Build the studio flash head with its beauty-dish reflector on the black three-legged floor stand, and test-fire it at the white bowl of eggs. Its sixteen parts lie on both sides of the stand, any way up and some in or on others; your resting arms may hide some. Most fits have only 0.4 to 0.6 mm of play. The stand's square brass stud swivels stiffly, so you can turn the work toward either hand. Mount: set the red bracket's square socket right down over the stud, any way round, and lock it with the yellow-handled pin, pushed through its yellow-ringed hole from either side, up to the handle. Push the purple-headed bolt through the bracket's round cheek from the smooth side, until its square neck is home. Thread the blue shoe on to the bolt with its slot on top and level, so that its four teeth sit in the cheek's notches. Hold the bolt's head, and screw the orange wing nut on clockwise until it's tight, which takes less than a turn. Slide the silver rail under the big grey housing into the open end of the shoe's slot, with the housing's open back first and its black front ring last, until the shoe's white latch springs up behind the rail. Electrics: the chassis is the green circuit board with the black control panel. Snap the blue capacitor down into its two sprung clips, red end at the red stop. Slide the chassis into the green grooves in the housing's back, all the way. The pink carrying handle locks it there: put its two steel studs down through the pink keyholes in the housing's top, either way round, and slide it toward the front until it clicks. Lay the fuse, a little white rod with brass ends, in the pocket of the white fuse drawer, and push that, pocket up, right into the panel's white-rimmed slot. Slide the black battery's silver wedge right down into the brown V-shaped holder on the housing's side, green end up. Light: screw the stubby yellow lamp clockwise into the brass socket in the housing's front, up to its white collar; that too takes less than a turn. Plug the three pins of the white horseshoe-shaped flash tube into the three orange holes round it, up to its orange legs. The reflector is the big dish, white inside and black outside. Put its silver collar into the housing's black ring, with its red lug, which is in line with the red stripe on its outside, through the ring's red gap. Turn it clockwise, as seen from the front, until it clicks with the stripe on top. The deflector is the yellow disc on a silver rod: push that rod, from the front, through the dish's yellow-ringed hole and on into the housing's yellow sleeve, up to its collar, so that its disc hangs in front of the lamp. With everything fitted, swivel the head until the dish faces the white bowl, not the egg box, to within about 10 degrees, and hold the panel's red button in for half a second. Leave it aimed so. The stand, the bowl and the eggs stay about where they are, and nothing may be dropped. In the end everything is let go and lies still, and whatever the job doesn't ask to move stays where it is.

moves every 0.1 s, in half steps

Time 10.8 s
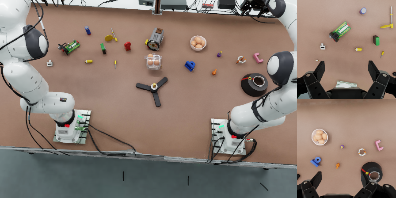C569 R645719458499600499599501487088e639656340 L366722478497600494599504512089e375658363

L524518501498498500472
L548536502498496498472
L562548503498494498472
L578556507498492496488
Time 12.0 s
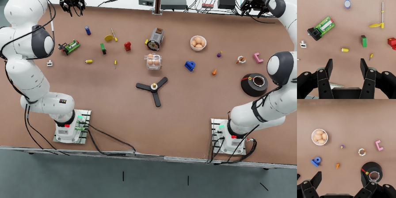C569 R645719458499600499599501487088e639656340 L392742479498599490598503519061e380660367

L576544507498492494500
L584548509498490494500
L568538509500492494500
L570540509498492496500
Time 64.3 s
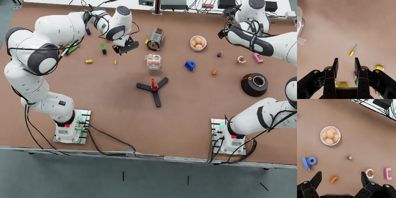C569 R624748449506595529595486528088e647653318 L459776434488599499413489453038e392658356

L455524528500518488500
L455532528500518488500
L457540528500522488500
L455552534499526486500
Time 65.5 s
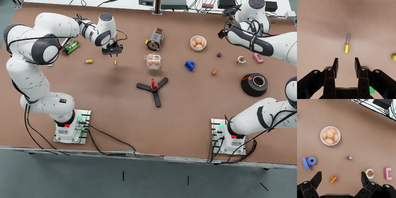C569 R624748449506595529595486528088e647653318 L442798443497600498401497486038e388661366

L497548518504514494500
L499540518504512494500
L497538516504510494500
L497536516504508496500
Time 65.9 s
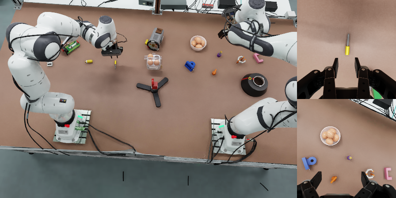C569 R624748449506595529595486528088e647653318 L442803444498600498400498492038e388663370

L497534516504506496500
L497530514504504496500
L499528514
L497528514
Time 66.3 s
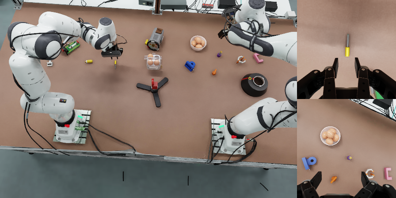C569 R624748449506595529595486528088e647653318 L442806444499600498400499494038e388664372

L497528514
L498524512
L498520512
L500514512
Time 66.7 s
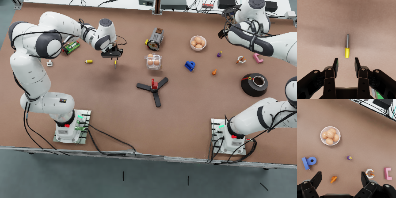C569 R624748449506595529595486528088e647653318 L441808444499600498400499495038e388665374

L498510512
L499508514
L499508514
L498510510
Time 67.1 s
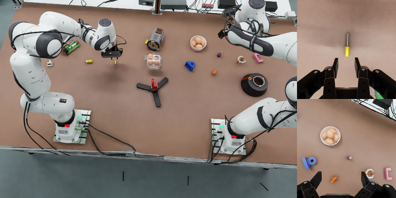C569 R624748449506595529595486528088e647653318 L441809445500600499400500494038e388665374

L500508504
L504506500
L504502498
L504498500
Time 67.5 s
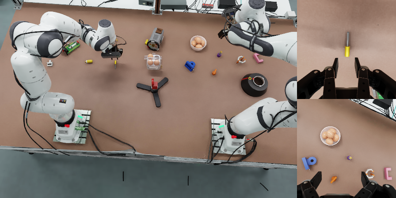C569 R624748449506595529595486528088e647653318 L441810446500600500400500495038e388666375

hold
L500496502
L498496502
L498496502
L498496502
L500496502
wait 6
L498490498500486500500
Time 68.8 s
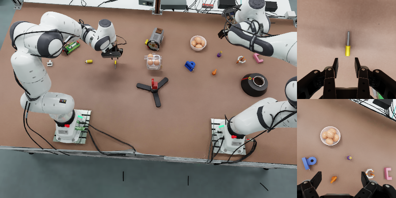C569 R624748449506595529595486528088e647653318 L441810446500600500400501494038e388666375

L498482498500472500500
L498478496498460500500
L498476496498452500500
L498476492498446502500
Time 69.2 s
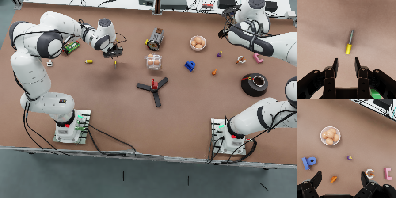C569 R624748449506595529595486528088e647653318 L441808447500600501403501475038e388665374

L498476490498444500500
L500476488496444500500
L500478488496444500500
L498480488496442500500
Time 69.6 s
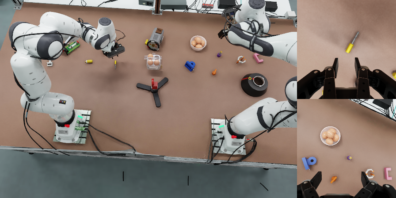C569 R624748449506595529595486528088e647653318 L441806447500600501414501449038e389664372

L498480488496442500500
L500482488496442498500
L500482488496444498500
L500482488496444498500
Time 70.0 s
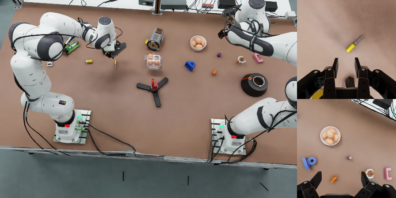C569 R624748449506595529595486528088e647653318 L441805447500600502433501426038e390663371

L497482486496442498500
L497484486496442498500
L497484486496442500500
L497486486496444500500
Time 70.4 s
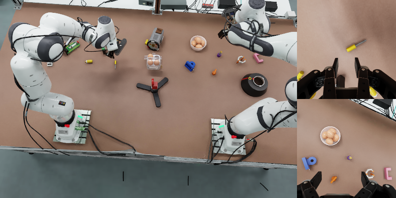C569 R624748449506595529595486528088e647653318 L441804447499600502457501410038e390663369

L499486486496444498500
L499486486496444498500
L499488486496442498500
L497488486496442498500
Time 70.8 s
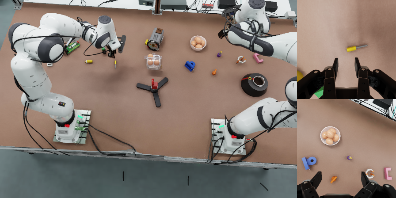C569 R624748449506595529595486528088e647653318 L441803448499600502484502401038e391663369

L499490486496442498500
L499490486496442498500
L499490484496444498500
L499492486496444498500
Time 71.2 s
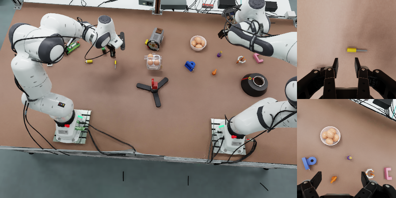C569 R624748449506595529595486528088e647653318 L441803448499600502513502401038e392662368

L499492486496444498500
L497494486496442498500
L497494486496442498500
L499496486496442498500
